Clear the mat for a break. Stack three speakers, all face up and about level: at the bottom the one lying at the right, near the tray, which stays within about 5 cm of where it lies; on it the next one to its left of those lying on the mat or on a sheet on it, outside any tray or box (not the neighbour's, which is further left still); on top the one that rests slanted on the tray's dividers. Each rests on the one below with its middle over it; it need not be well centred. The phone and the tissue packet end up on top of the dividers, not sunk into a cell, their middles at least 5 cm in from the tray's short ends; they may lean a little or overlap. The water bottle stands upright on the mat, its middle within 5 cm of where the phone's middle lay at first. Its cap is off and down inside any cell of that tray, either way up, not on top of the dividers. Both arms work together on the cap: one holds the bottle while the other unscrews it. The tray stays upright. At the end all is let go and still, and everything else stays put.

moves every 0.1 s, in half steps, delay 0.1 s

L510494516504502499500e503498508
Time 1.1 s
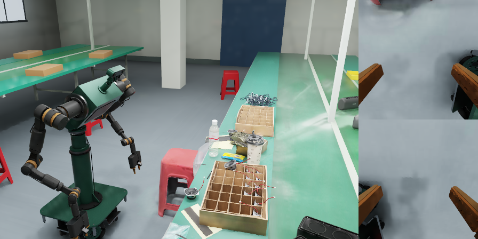C520 R348842643511599495463500407072e276728663 L406838846513599496466501406072e341720878

R493502505 L531480557515506495500e510494528
R493502505 L570454611529510487500e523488558
L608422652539514479500e538478582
L645382671549516470500e553470598
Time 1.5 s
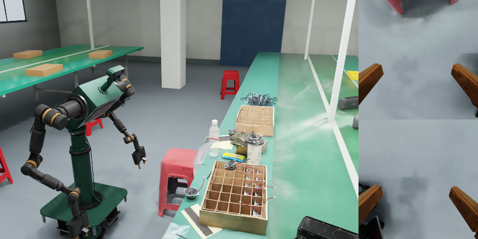C520 R348842643511599495463500407072e276728663 L419830865521597512461519410072e345718886

L672336669554518461500e567460608
L692292647556518454500e583450610
L696256607552516445500e593444604
L686232560546518439500e600436594
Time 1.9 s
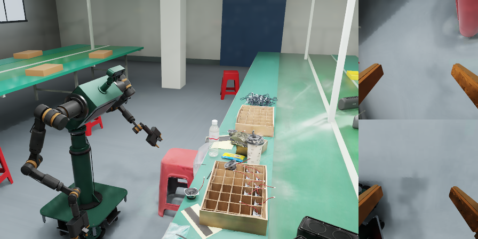C520 R348842643511599495463500407072e276728663 L459789899553572544467566432072e361709908

L659224517538518435500e603432580
L627236480528518437500e602432563
L591262457520518444500e592438548
L556306448513516453500e575446532
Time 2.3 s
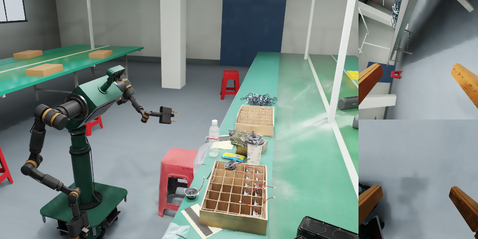C520 R348842643511599495463500407072e276728663 L493722900586519548504590457072e384695925

L530360455506514464500e557458522
L513424472501508480500e532474512
L502480493e510492503
hold
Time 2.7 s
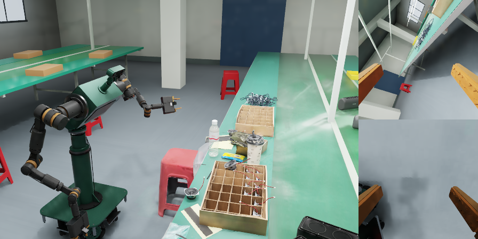C520 R348842643511599495463500407072e276728663 L497701893591501542518589459072e394688929

L499506503
L498506501
L498506501
L499506503
L497506503
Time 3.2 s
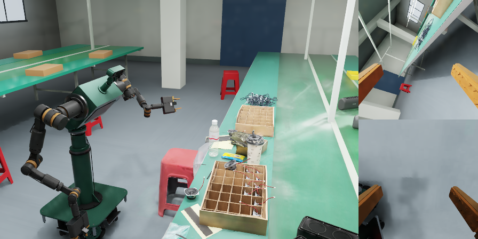C520 R348842643511599495463500407072e276728663 L497701893591502542518589459072e394688929

L497506503
L497506503
L498506501
L498506501
L499506503
L497506503
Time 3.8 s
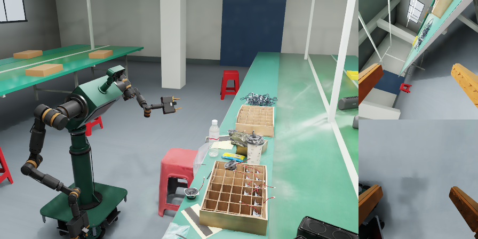C520 R348842643511599495463500407072e276728663 L497701893591502542518589459072e394688929

L497506503
R504498494499502498500e497498499 L499506503
R511488477497508491500e490496497 L499506503
R520476455494516483500e482490496 L497506503
R529462432493524475500e476486492 L497506503
R536444412490528467500e469480490 L498506501
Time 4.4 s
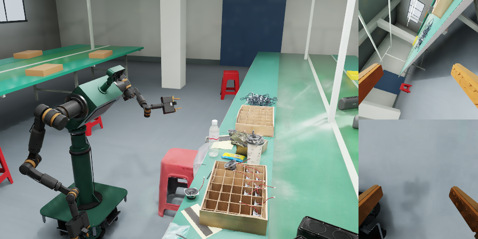C520 R353836635523597490453502412072e273725662 L497701893591501542518589459072e394688929

R538424395488530462500e462476488 L498506501
R542400382487532454500e457470486 L497506503
R542374374488532449500e454466485 L497506503
R539348373488528445500e454462485 L499506503
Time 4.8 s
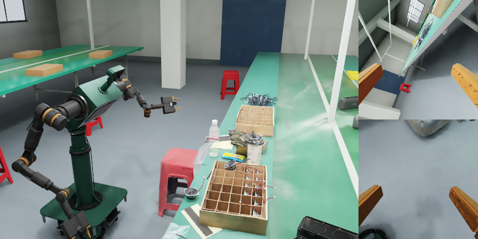C520 R362818613547584475437513424072e265720660 L497701893591502542518589459072e394688929

R537324380489522440500e451458484 L499506503
R530304395492514441500e453454483 L496506501
R527290416492506441500e455452482 L496506501
R523280441493498441500e457452482 L499506503
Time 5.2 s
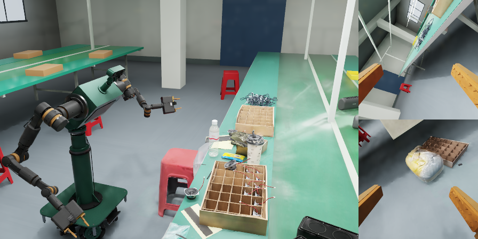C520 R371770586579548461440542431072e254710656 L497701893591502542518589458072e394688929

R516284467495490446500e459450481 L499506503
R512290493496484453500e463450481 L497506503
R511302517496478459500e469454484 L497506503
R504326535498474465500e473458484 L499506503
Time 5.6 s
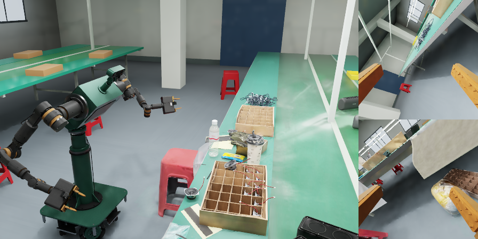C520 R374729584594516469465557426072e247701653 L497701893591502542518589458072e394688929

R499350545498472471500e477460485 L499506503
R496378548499474479500e481466488 L498506501
R497406546499478485500e486474490 L496506501
R497436537498484490500e491480493 L497506503
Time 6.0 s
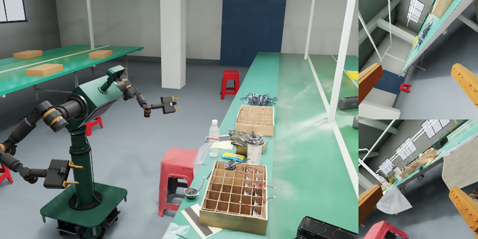C520 R374698594599496488493561421072e242693650 L497701893591502542518589458072e394688929

R497466520501490496500e494488496 L499506503
R498490507e499496498 L499506503
L499506503
L497506503
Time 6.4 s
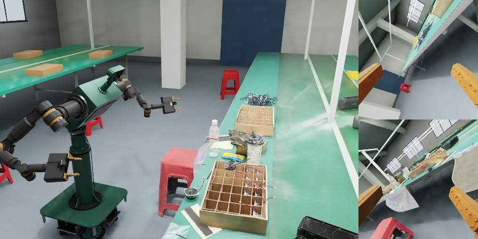C520 R374691598600493495500561421072e241691649 L497701893591502542518589458072e394688929

L496506501
L498506501
L499506503
L497506503
L497506503
L499506503
L498506501
L498506501
L497506503
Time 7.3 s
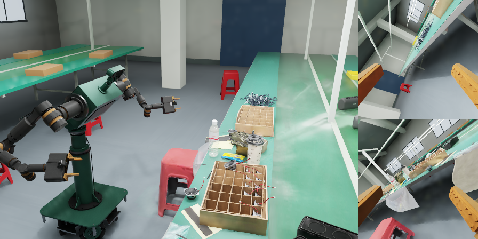C520 R374691598600493495500561421072e241691649 L497701893591502542518589458072e394688929

L497506503
L499506503
L499506503
L497506503 B505498501
L497506503 B509497501
L498506501 B514495502
L498506501 B517494502
L499506503 B518493502
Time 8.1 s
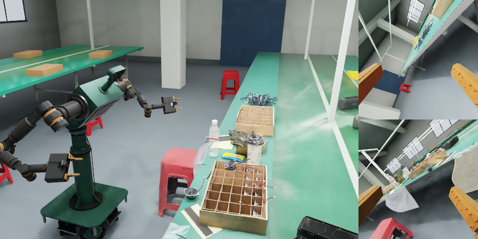C520 R375691597600493495500561421072e243691648 L499701892591501542518589458072e395688928

L497506503 B518493502
L497506503 B518492503
L499506503 B518492503
L498506501 B518493503
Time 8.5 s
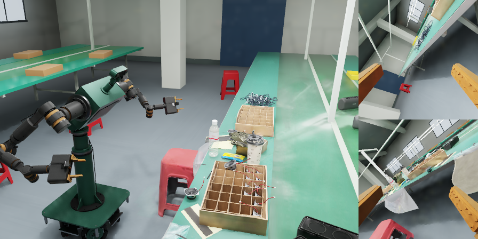C520 R380691594600493495501561421072e247691645 L502701890590501543518589459072e399688925

L496506501 B518493503
L499506503 B518493503
L499506503 B518493502
L497506503 B518493502
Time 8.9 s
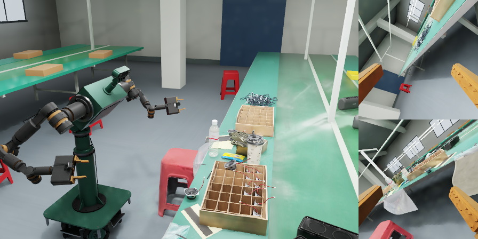C520 R385691591600493496501561421072e251691641 L505701887590502543518589459072e402688922

L497506503 B518493503
L499506503 B518493503
L499506503 B518493503
L496506501 B518492503
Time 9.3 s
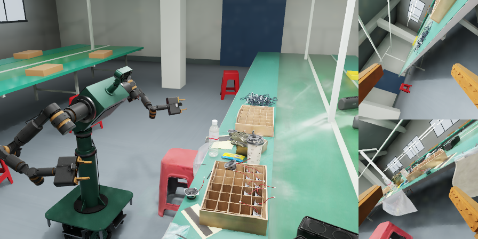C520 R390691588600493496501561421072e256691638 L509701885590501544519589459072e405688919

L496506501 B519492503
L499506503 B519492503
L499506503 B519493502
L499506503 B518493502
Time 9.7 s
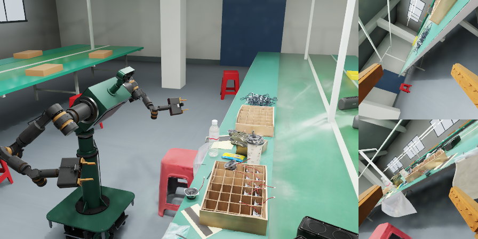C520 R395691585600493497502561421072e261691634 L512701883590502544519589459072e408688916

L497506503 B518493503
L496506501 B518493503
L499508503 B518493503
L499506503 B518493503
